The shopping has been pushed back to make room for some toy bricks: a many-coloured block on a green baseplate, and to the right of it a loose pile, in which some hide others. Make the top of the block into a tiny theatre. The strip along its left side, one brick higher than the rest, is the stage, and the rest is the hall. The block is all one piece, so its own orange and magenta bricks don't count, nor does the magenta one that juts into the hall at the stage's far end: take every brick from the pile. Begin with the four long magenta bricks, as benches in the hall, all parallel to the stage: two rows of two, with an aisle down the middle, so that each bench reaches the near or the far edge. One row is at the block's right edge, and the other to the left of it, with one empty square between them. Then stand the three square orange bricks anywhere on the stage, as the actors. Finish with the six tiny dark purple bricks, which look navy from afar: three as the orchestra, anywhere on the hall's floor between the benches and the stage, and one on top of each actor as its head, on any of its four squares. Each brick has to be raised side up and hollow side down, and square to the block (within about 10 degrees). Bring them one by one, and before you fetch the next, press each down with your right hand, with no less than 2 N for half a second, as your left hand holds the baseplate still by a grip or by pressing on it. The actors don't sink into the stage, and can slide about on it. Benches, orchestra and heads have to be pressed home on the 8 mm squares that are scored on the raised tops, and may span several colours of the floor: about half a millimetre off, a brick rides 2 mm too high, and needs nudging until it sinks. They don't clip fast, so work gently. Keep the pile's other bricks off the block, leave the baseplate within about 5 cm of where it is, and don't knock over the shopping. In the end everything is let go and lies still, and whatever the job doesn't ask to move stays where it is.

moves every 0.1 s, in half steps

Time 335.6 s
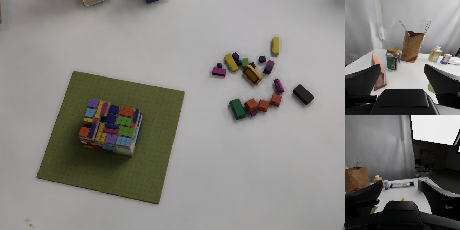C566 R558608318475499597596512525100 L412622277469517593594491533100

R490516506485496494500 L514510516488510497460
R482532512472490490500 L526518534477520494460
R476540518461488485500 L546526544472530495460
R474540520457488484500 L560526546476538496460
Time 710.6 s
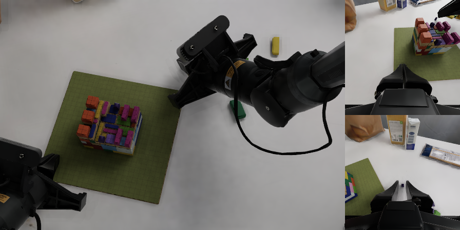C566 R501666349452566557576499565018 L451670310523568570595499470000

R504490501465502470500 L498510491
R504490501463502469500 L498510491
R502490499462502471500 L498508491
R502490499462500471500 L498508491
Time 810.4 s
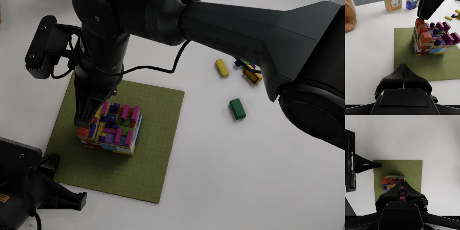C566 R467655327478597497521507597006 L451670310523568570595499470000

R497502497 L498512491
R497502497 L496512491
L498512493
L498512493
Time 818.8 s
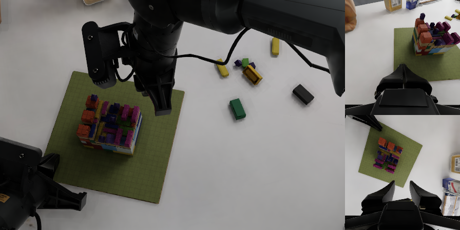C566 R487651332487599507482491598037 L451670310523568570595499470000

R584494527510480486500 L498512491
R582496527510480486500 L498512491
R582498527508480486500 L498512491
R584500527508480486500 L498512491
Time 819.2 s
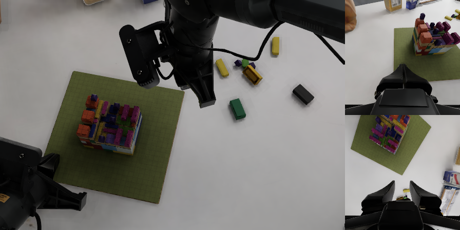C566 R503653336495599509469490595037 L451670310523568570595499470000

R582502527506482487500 L498512491
R582504527504480485500 L496512491
R582508525504478485500 L496512491
R579508524504478485500 L498512491
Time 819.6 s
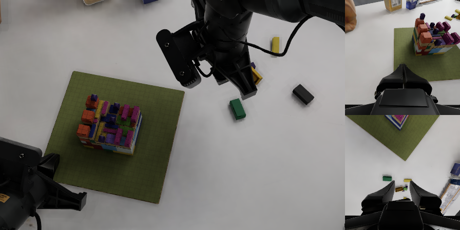C566 R516656339502600510458492590037 L451670310523568570595499470000

R571508522502476486500 L498512493
R557506520502476486500 L498512493
R545504517501478488500 L498512491
R538504513501482490500 L498512491
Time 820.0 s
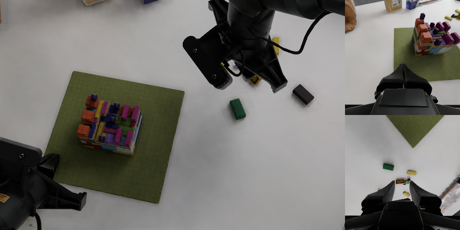C566 R525659342507599510447495584037 L451670310523568570595499470000

R526500509500488492500 L498512491
R521502508500492494500 L498512491
R517504507500494494500 L500512492
R517506505498494493500 L500512492
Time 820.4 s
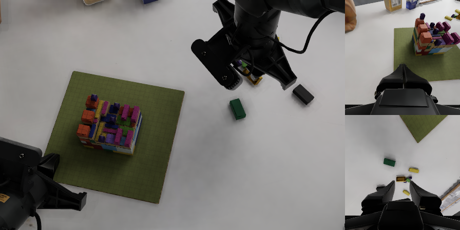C566 R527660343509599510442497582037 L451670310523568570595499470000

R517508505498494493500 L498512493
R519508505498494493500 L498512493
R519508505498494493500 L498512493
R515504504497496495500 L498512491
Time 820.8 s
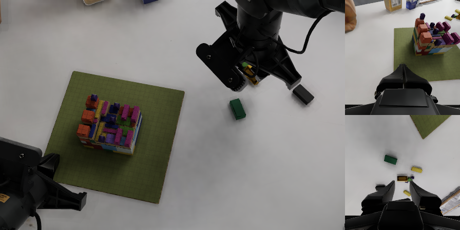C566 R530662343511599509440500580037 L451670310523568570595499470000

R510498503 L498512491
R506494502 L498512491
R506494502 L498512491
R506494502 L496512491
R504492501 L496512491
R504494501 L498512491
R501494502 L498512491
R501494502 L498512491
R501494502 L498512491
R499496502 L498512491
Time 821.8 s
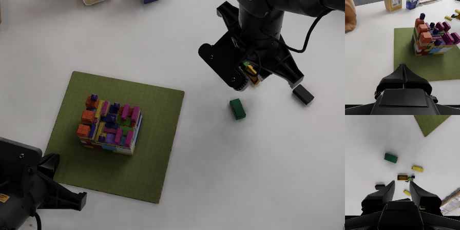C566 R530663344512599509439500579037 L451670310523568570595499470000

R500496500 L498512491
L498512491
L500512492
L498512491
R498510501505500495500 L498512491
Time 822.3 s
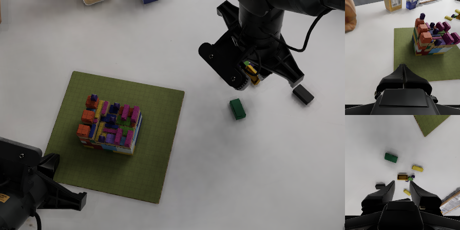C566 R531662344512599509439500579037 L451670310523568570595499470000

R498520501510500492500 L498512493
R496526499512500493500 L498512493
R493526496508500494500 L498512491
R493528496 L498512491
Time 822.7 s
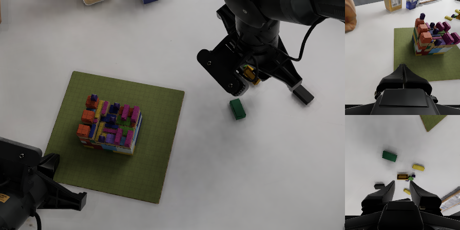C566 R531664344517598514440499580037 L451670310523568570595499470000

R495528496 L498512491
R495528495 L498512491
R495530495 L498512491
R495526495 L498512491
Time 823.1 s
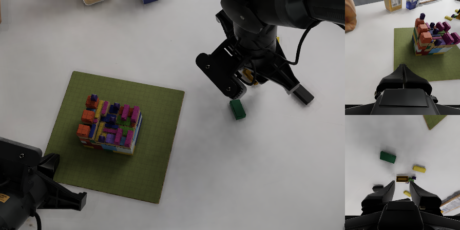C566 R531667344517597514440499580037 L451670310523568570595499470000

R495522495 L498512491
R495516495 L498512491
R496514493 L500512494
R496512493 L500512494
